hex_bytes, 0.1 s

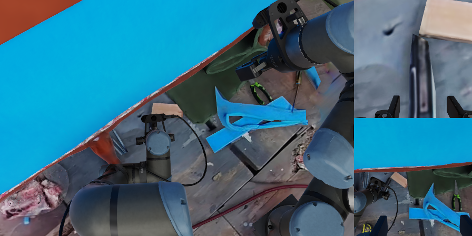R 174 642 392, -26 89 38, 83 0 56, 87. L -91 1231 407, -10 92 37, 99 5 12, 62. Camera 1268, 0 93 37, 100 0 0

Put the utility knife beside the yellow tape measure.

8008008008008008000117FD7FD80B8008008004A4
